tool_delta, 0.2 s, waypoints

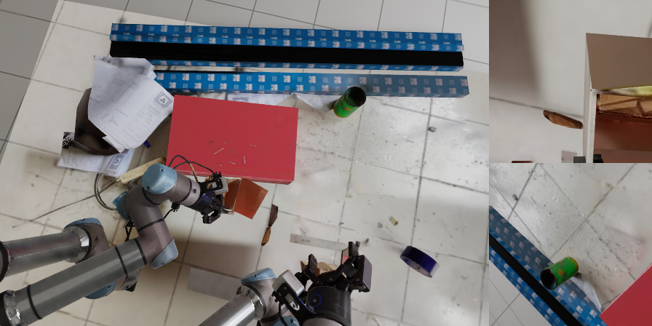R 184 617 -71, 31 71 63, -73 60 -32, 87. L -65 962 22, 51 83 -24, 17 18 97, 5. Camera 1211, 0 98 18, 100 0 0

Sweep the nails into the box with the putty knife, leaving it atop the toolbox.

R500500499500501499500 L503501504500500500495
